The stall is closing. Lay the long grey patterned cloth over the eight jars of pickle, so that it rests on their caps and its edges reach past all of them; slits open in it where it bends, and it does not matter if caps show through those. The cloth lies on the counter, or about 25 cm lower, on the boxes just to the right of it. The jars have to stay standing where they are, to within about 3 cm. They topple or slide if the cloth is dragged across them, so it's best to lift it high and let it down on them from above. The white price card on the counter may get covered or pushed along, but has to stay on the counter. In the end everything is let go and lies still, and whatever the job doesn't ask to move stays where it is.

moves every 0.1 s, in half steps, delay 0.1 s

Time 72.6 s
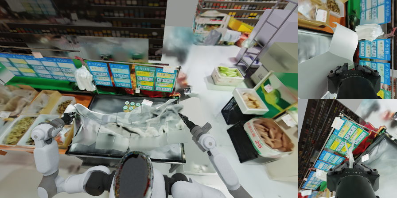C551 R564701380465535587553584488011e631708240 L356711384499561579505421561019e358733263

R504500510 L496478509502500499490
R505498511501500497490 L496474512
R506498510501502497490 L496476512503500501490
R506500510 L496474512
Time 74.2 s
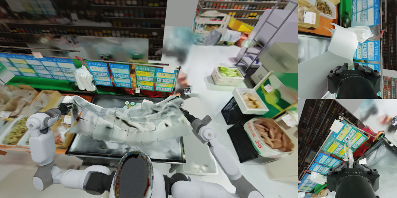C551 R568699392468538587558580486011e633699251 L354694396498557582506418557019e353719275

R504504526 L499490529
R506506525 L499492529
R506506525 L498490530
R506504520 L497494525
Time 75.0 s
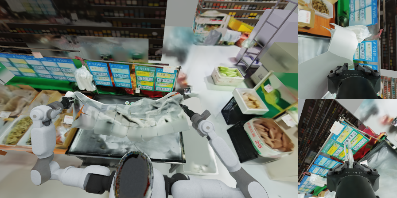C551 R569699401468538587558580486011e634693258 L354691407498557582506418557019e352712280

R504504526 L500500531
R504506526 L500500531
R503506524 L500498526
R505506523 L500500526
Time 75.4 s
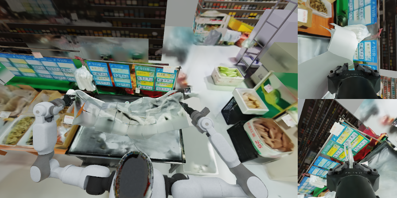C551 R569698406468538587558580486011e634690262 L355691412498557582506418557019e352709283

R504506526e499500524 L500498531
R505506527e500502526 L500498531
R503504527 L500498531e506500525
R503502527 L500500531e510512534
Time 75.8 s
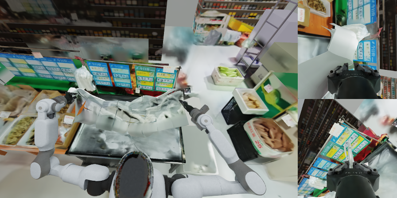C551 R570699411469538587558580486011e633689266 L355691418498557582506418557019e352707287

R503500527 L500502531
R505502523 L500500526
R505504523 L500498526
R503506524 L502500529e520524547
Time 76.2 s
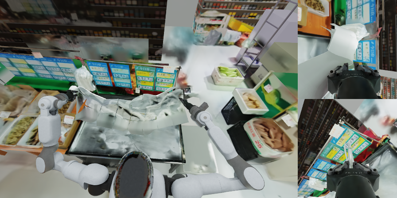C551 R570698416469538587558580486011e633687271 L355691424498557582506418557019e354709294

R503506527 L503502531e521522548
R503506527e497508525 L503500531
R505506527e497510528 L500498531
R504504526 L500500531
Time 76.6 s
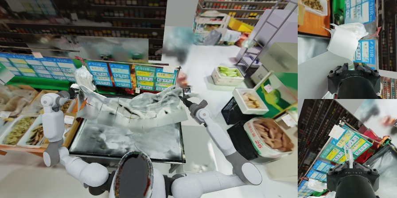C551 R571698421469538587558580486011e632686275 L356690430498557582506418557019e358712303

R503502524 L503500527
R503500524 L500500526
R503502524 L502500529
R504502526e495510527 L503502531
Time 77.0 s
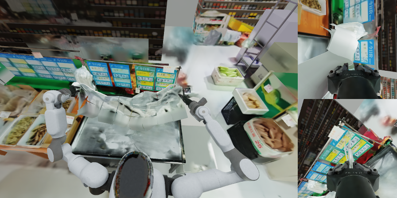C551 R571698426469538587558580486011e631686280 L356690435498557582506418557019e361712309

R503504527e495514527 L503500531e509494518
R504504528 L500500531e508492516
R505502527 L500498531
R505500523 L501500528
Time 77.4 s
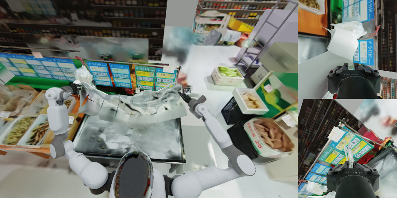C551 R571698432469539587558580486011e630687285 L357690442498558582506418557019e363710314

R503500524 L501500528
R502502525e493518526 L502500529
R503502527e494522528 L503498531
R504504526 L503498531e507486515
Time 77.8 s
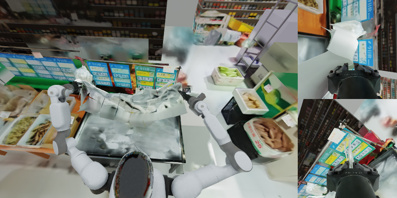C551 R572698437469538587559580486011e629688289 L357690446498557582506418557019e366709318

R504502526 L501498532e506484513
R504500526 L500500531
R503500524 L501500528
R503504524e492520524 L501502528
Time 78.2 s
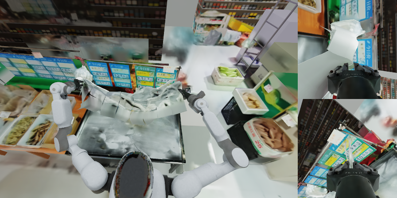C551 R572697443469538587558580486011e627690295 L358690453498557582506418557019e368706323

R503506524e491526527 L502502529
R502506525 L503504531
R504506526 L503504531
R504504526 L500504531e507486512
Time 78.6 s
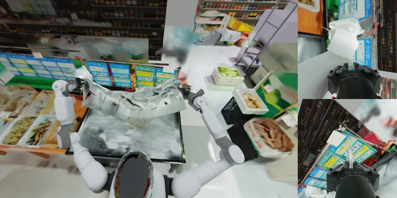C551 R572698448469538587558580486011e625692299 L358690459498557582506418557019e371704326

R504504526 L502502529e506484510
R502504522e489522524 L502502525
R500512519e489528521 L505510523
R498518515498498501490 L504520521
